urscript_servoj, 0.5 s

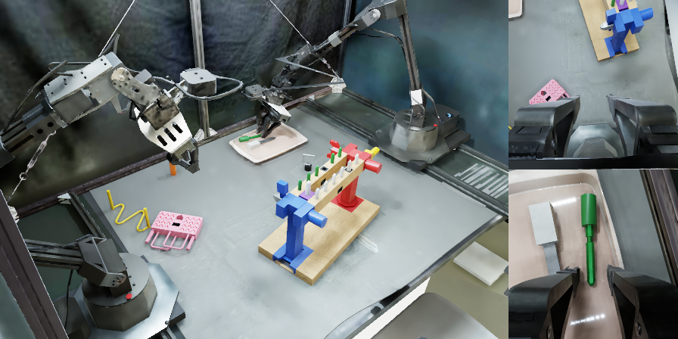R joints -58 21 22 43 31 -78, 344 -159 14, 11 48 -87, 98 -22 0, 24. L joints -6 -50 28 1 85 -1, -11 295 304, -3 -46 -89, -100 9 -1, 29. Camera -573 586 755, 63 -49 -60, -62 -79 0
servoj([-1.0110, 0.3603, 0.3854, 0.7451, 0.5408, -1.3661]) # right
rq_move(156) # right
servoj([-0.1015, -0.8798, 0.4856, 0.0103, 1.4859, -0.0166]) # left
rq_move(136) # left

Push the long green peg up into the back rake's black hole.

servoj([-1.0078, 0.3646, 0.3856, 0.7643, 0.5385, -1.3718]) # right
rq_move(255) # right
rq_move(138) # left
